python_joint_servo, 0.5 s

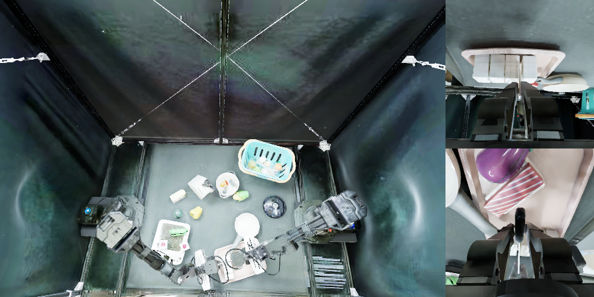R joints 27 3 36 -10 27 18, -166 -116 64, -11 37 -92, -95 -30 -1, 11. L joints -38 27 17 -103 -42 64, -198 -9 60, 23 -75 -62, 95 30 -1, 1. Camera -206 -1 1244, 44 -1 -90, 2 -100 2
right.servo_j([0.471, 0.055, 0.628, -0.177, 0.479, 0.321])
right.gripper.move(0.011)
left.servo_j([-0.666, 0.468, 0.294, -1.798, -0.735, 1.117])
left.gripper.move(0.001)

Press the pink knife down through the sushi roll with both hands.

right.servo_j([0.474, 0.065, 0.638, -0.186, 0.463, 0.332])
right.gripper.move(0.000)
left.servo_j([-0.669, 0.492, 0.313, -1.753, -0.728, 1.059])
left.gripper.move(0.000)
